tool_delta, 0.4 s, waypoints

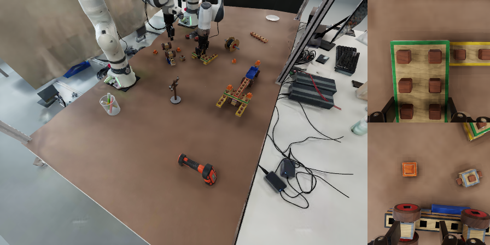R -114 613 1232, 0 100 0, 40 0 -91, 54. L 135 729 1162, 0 100 0, 68 0 74, 64. Camera 765, -1 83 56, 100 2 0

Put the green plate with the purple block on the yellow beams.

L499500496499505501459
